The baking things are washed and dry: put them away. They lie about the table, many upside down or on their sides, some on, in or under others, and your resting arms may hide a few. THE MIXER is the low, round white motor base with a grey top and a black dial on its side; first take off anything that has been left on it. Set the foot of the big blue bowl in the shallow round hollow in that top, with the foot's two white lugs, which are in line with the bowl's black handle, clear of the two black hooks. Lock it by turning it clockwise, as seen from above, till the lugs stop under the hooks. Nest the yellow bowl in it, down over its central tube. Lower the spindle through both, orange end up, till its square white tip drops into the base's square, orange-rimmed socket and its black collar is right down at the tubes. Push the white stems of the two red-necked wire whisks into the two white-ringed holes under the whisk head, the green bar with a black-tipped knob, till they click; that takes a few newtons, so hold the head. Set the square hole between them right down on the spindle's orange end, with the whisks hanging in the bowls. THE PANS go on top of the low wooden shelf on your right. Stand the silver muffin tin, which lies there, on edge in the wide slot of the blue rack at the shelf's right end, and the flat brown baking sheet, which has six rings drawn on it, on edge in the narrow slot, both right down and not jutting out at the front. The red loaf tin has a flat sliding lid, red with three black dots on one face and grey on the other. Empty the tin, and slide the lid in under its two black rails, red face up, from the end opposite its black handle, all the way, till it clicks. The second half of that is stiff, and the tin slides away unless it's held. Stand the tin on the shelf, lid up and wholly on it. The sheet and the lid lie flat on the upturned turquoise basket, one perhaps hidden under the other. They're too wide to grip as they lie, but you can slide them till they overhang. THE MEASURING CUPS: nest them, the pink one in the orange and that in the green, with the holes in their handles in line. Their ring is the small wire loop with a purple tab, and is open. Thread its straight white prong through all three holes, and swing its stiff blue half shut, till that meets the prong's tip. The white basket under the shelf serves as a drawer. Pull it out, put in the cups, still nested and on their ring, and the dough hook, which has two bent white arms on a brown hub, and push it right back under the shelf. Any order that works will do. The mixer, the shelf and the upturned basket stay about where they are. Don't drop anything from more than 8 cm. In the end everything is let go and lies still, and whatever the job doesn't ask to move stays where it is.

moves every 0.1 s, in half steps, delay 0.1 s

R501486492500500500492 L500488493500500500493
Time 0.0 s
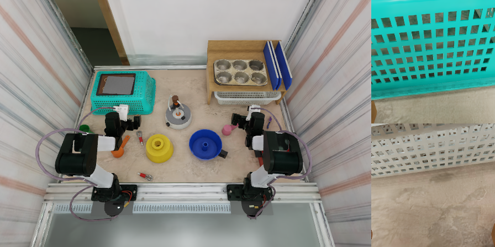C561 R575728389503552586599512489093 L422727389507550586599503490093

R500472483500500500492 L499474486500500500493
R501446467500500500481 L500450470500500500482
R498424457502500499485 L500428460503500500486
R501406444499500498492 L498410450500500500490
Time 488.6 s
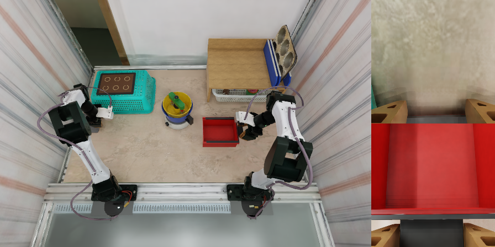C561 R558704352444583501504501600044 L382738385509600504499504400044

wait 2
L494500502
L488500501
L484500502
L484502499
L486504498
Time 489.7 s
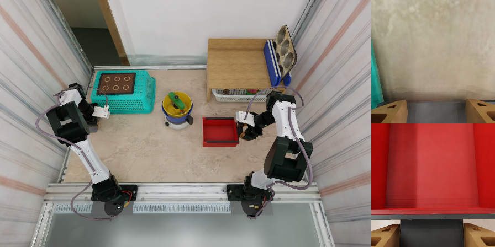C561 R558704352444583501504501600044 L377737386508600506500506400044

L498506494
L502506493
L505506494
L505506494
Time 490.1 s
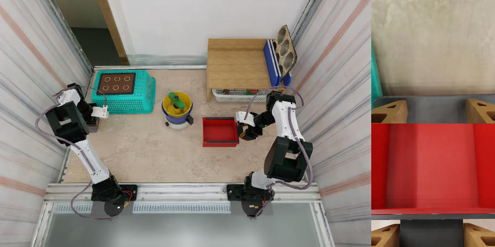C561 R558704352444583501504501600044 L376737386508600506500506400044

L505506494
L505506494
L504506495
L504506495
L504506495
L504506495
L504506495
L504506495
L504506495
L504506495
L500500500500500500500
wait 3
L501482504503488500500
L501466509504478499500
L500460510508462501500
L496454515515452504500
L493456518521444505500
L492456516523440508500
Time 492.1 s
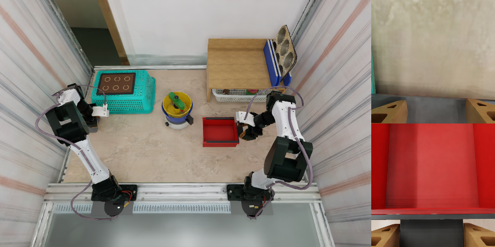C561 R558704352444583501504501600044 L377737385509600503517502401044

L490454517526438508500
L485454521530436510500
L483454525531436512500
L479452525532434514500
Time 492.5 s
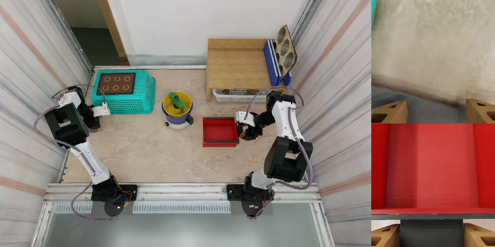C561 R558704352444583501504501600044 L378737381507600506542503409044

L477452527533434515500
L477450529533434515500
L477450529533434515500
L476448532535434517500
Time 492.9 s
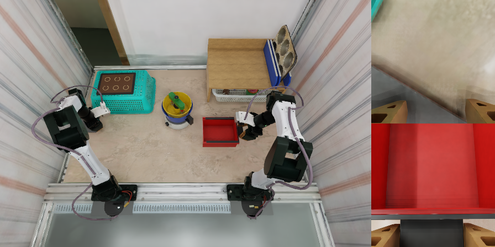C561 R558704352444583501504501600044 L378737379503600509564506423044

L478448531535434517500
L477448529535434517500
L478446534537436517500
L479448535537436517500
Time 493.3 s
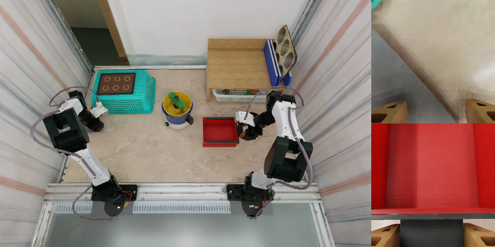C561 R558704352444583501504501600044 L377737377497599511583509445044

L480448540539436519500
L480450540539436519500
L480452540539436519500
L480456540537434517500
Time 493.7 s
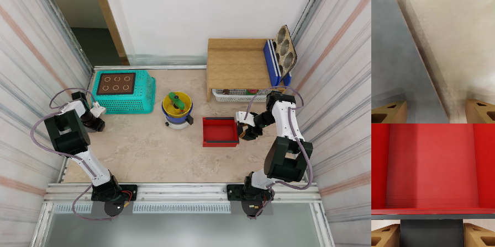C561 R558704352444583501504501600044 L377738376489599512595514470044

L485462541536450516500
L491466541533464515500
L494470539529476513500
L495470541528484512500
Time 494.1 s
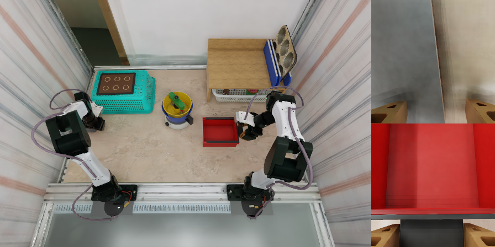C561 R558704352444583501504501600044 L377737375483598511598518491044

L495470541527490510500
L495470541527492510500
L495472541527494510500
L495472541527496510500
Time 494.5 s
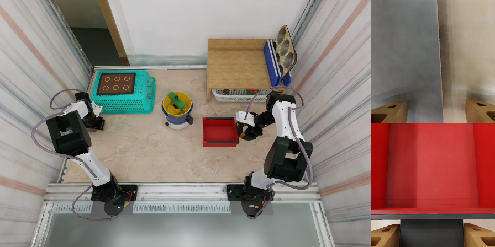C561 R558704352444583501504501600044 L377737375481598511598519495044

L495472541527496510500
L495472541527496510500
L495472541527496510500
L495472541527496510500
L489468543527496517500
L484464542529494526500
L473456544530492540500
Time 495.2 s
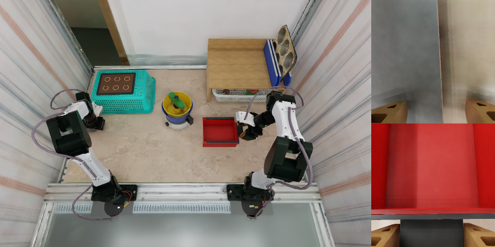C561 R558704352444583501504501600044 L377737375480597511598521495044

L461450546531488552500
L463448544531490556500
L467444544532490561500
L475446541533492558500
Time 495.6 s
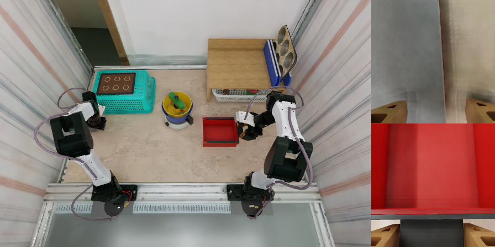C561 R558704352444583501504501600044 L376736376464592512593537494044

L483446537533492555500
L484448536534492550500
L484450536534492547500
L484452536535492544500
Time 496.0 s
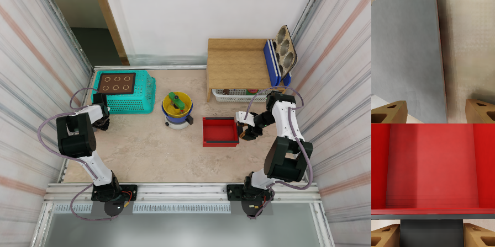C561 R558704352444583501504501600044 L377735377445582514582557491044

L485454533534492542500
L490460530530494535500
L494466529529494526500
L497472527527496520500
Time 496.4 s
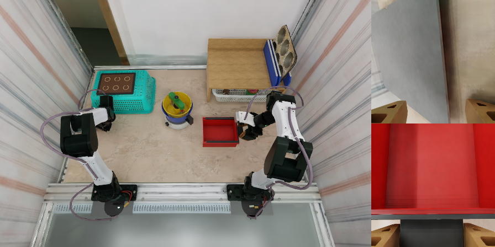C561 R558704352444583501504501600044 L377734377434573516573568490044

L500476527525496514500
L503482525524498512500
L503484525523498511500
L502484523523498508500
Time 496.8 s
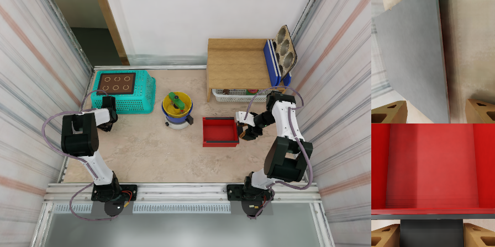C561 R558704352444583501504501600044 L377734377430570516569572490044

L502484523524496505500
L502486523522496503500
L502486523522496503500
L502486523522496503500
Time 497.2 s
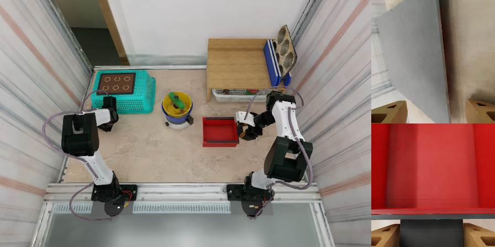C561 R558704352444583501504501600044 L377734377429568516568573490044

L502486523524498502500
L502486523523498501500
L502488523522498499500
L502488523520498497500
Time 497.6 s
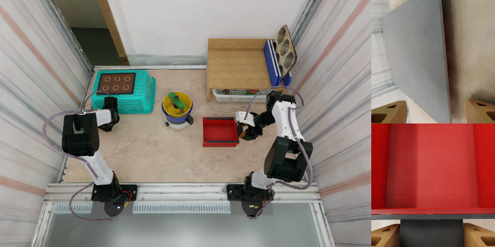C561 R558704352444583501504501600044 L377733377427566517566575491044

L502488523520498497500
L494488526520498497500
L486488528520498497500
L480488530520498497500
L476488532518500497500
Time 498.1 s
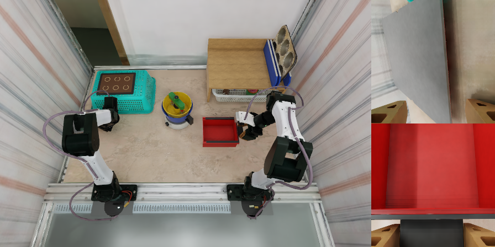C561 R558704352444583501504501600044 L377733378427566518566575492044

L474490532516500498500
L474490529514500499500
L477490529512502499500
L476490528512502499500
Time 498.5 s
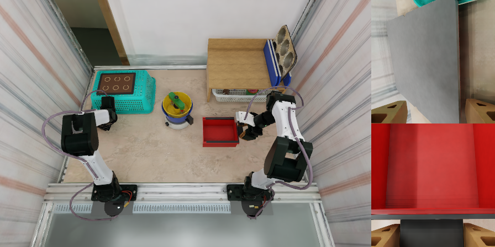C561 R558704352444583501504501600044 L374733379427566519566575494044

L474490529512500499500
L476490528512500499500
L480490527512500499500
L483490525512500499500
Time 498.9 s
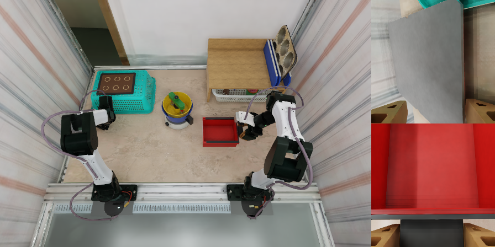C561 R558704352444583501504501600044 L372733380427566519566575494044

L488490524512500499500
L488490524512500499500
L488490524512500499500
L489490523512500499505
L488490524512500499505
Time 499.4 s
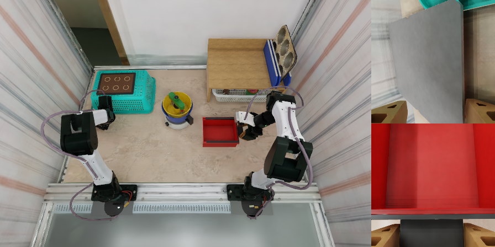C561 R558704352444583501504501600044 L372733380427566519566575494044

L489492523510500497500
L491494521512500496500
L491494521512500496500
L487494522512500496500
L485494523512500496500
L482494523512500496500
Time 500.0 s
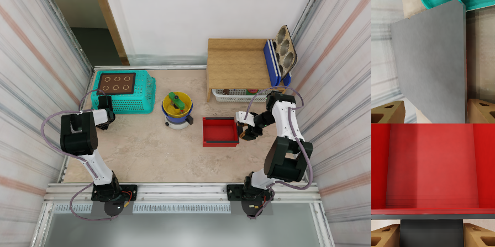C561 R558704352444583501504501600044 L371733380427565519566575494047

L482494523510500497500
L481494521510500497500
L479494523510500497500
L481494521510500497500
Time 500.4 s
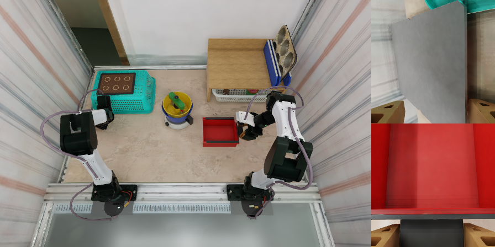C561 R558704352444583501504501600044 L370733380427566520566575495048

L485494521510500497500
L488494521509502499500
L490494520509502499500
L489494518509500499500
